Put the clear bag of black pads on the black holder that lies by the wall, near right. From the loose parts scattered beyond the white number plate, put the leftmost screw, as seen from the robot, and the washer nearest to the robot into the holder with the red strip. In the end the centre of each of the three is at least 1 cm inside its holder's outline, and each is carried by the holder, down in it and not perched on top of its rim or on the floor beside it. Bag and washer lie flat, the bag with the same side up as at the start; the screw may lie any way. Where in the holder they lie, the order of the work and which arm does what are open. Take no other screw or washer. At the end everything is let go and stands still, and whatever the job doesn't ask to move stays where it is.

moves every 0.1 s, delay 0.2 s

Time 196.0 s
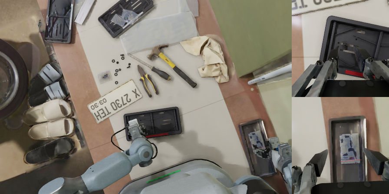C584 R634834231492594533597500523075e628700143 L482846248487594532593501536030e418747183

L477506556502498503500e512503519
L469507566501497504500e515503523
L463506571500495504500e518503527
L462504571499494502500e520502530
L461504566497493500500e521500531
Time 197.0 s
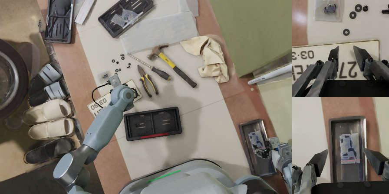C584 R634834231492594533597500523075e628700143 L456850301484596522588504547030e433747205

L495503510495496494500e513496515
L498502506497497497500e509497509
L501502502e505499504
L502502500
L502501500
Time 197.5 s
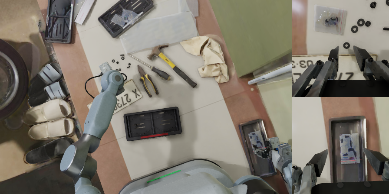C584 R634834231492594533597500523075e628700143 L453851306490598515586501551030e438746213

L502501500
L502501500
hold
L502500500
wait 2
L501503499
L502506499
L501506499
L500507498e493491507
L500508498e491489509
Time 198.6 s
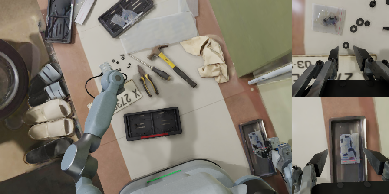C584 R634834231492594533597500523075e628700143 L454852306490598515586501551030e439745213

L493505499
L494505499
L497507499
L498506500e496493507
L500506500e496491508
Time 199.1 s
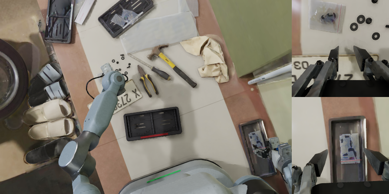C584 R634834231492594533597500523075e628700143 L454855305490598515586501551030e437743216

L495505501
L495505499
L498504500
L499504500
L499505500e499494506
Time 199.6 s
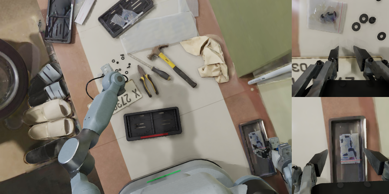C584 R634834231492594533597500523075e628700143 L454857305491598515586501551030e437741218

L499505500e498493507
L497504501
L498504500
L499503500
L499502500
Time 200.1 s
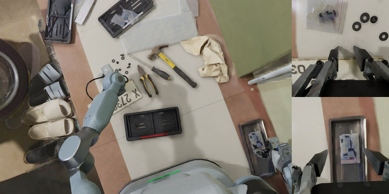C584 R634834231492594533597500523075e628700143 L455859305491598515586500551030e437739220

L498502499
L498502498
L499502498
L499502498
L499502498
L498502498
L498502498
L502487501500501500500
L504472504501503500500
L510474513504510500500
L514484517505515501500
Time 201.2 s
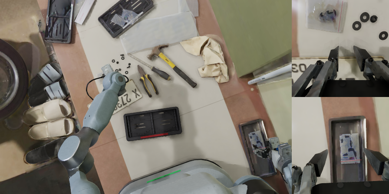C584 R634834231492594533597500523075e628700143 L455855305490598515587501550030e436738220

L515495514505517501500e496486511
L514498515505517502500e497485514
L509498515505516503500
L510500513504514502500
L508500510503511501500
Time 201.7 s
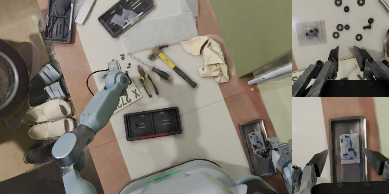C584 R634834231492594533597500523075e628700143 L462851314494596526597499524030e432733223

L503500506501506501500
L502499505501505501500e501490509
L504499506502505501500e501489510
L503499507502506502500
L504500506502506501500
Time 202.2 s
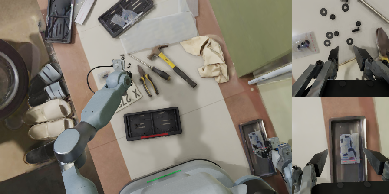C584 R634834231492594533597500523075e628700143 L465851317497595530599500511030e433730226

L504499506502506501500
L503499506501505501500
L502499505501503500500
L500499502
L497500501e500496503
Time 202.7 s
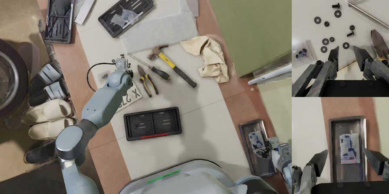C584 R634834231492594533597500523075e628700143 L468851320499594533600500502030e434728228

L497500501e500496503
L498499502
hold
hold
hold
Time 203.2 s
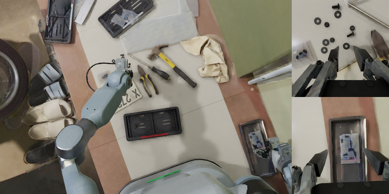C584 R634834231492594533597500523075e628700143 L467851320499594533600500502030e434728229

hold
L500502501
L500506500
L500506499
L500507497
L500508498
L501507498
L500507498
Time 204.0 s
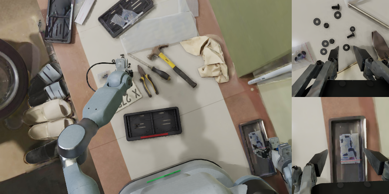C584 R634834231492594533597500523075e628700143 L467853320499594533600500502030e436728229

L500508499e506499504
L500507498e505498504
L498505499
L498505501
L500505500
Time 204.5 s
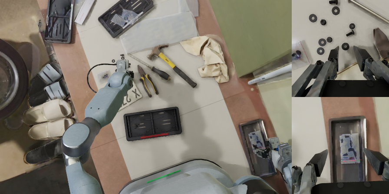C584 R634834231492594533597500523075e628700143 L467856320499594533600500502030e438729230

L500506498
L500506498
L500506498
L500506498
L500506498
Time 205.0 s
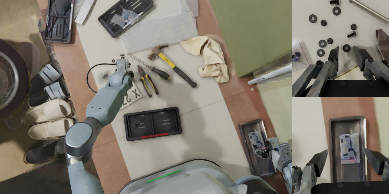C584 R634834231492594533597500523075e628700143 L467858320499594533600500502030e440729231

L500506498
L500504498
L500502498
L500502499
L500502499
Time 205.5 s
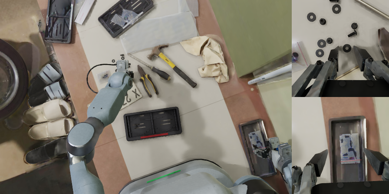C584 R634834231492594533597500523075e628700143 L467859320499594533600500502030e442730231

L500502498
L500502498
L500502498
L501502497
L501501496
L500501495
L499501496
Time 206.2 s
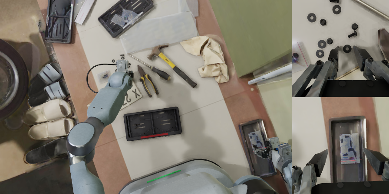C584 R634834231492594533597500523075e628700143 L467859320499594533600500502030e442730231

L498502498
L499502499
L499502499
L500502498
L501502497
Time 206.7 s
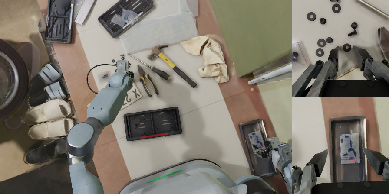C584 R634834231492594533597500523075e628700143 L467859320499594534600501502030e441730230

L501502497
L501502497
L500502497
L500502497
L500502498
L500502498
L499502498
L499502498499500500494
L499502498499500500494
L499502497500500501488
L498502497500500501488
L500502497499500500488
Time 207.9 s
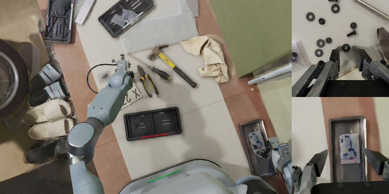C584 R634834231492594533597500523075e628700143 L467859320499594533600501502023e441730231

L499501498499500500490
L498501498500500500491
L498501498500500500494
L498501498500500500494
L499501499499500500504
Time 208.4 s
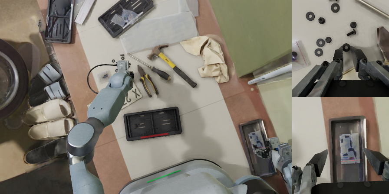C584 R634834231492594533597500523075e628700143 L468859320499594533600500502017e441730230

L499501499
L498501499
L499501499
L499492499
L499483498
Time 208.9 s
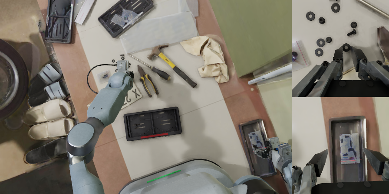C584 R634834231492594533597500523075e628700143 L467859319499594533600501502017e439729230

L500470501
L502463502
L504475502
L504490502
hold
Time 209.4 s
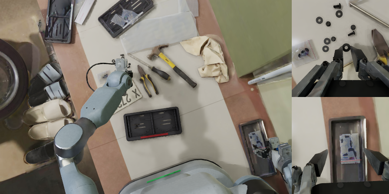C584 R634834231492594533597500523075e628700143 L467848320499594533600501502017e433725230

hold
hold
L504500485
L509499471
L515500464
L519499464
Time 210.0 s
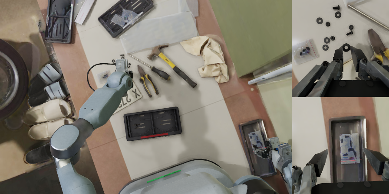C584 R634834231492594533597500523075e628700143 L467847315498594533600502502017e429724228

L518499464
L517499463
L513500476
L512500475
L511499470
